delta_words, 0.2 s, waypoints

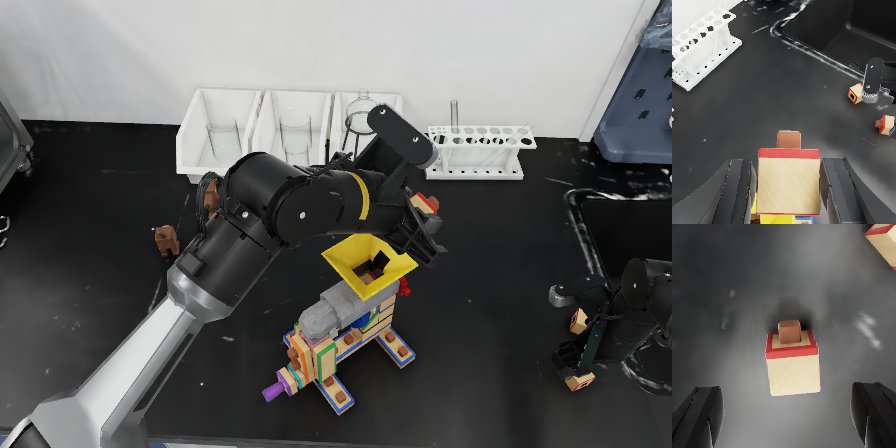R 381 699 316, 1 100 0, 94 -1 34, 60. L 90 406 367, 63 60 49, 58 5 -81, 31. Camera 766, 0 76 65, 100 0 0

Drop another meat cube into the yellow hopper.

R left 1 near 3 ccw 1 open 1 L left 22 down 25 away 12 tipnear 4 ccw 1 tipleft 3 close 31
